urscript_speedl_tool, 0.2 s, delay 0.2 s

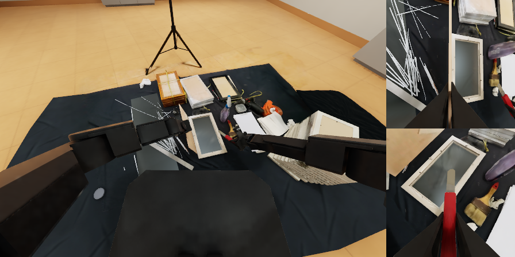R 256 646 289, -44 80 41, 67 -1 74, 24. L -47 584 344, 18 85 49, 92 -31 21, 3. Base. Camera 775, 0 86 50, 100 0 0

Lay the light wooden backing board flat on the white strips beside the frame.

speedl(in_tool([-0.099, 0.039, 0.001, -0.45, -0.05, 0.54]), a=5) # right
rq_move(255) # right
speedl(in_tool([-0.032, -0.080, -0.009, -0.44, -0.03, -0.17]), a=5) # left
rq_move(255) # left
set_base([0.000, 0.000, 0.00])
